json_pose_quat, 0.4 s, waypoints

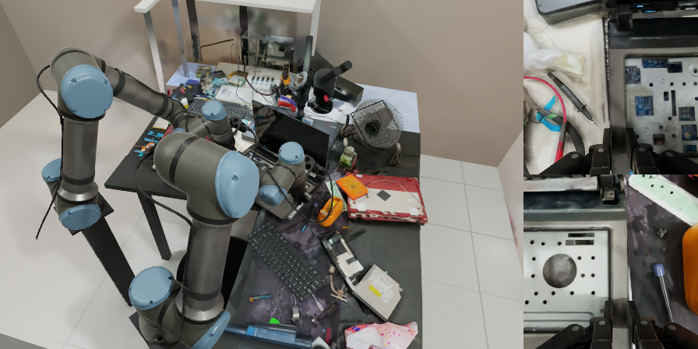R 596 -251 46, 26 3 -96, 14 -99 0, 18. L 554 71 45, 27 2 -96, 12 -99 1, 19. Camera -89 -786 1112, 46 50 -73, 73 -68 0
{"right": {"position": [0.596, -0.251, 0.046], "rotation": [0.007, -0.989, -0.068, -0.134], "gripper": 0.018}, "left": {"position": [0.554, 0.071, 0.045], "rotation": [0.004, -0.989, -0.062, -0.135], "gripper": 0.019}}

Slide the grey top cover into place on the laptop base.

{"right": {"position": [0.620, -0.252, 0.045], "rotation": [0.011, -0.987, -0.087, -0.135], "gripper": 0.000}, "left": {"position": [0.564, 0.068, 0.045], "rotation": [0.010, -0.988, -0.082, -0.133], "gripper": 0.000}}
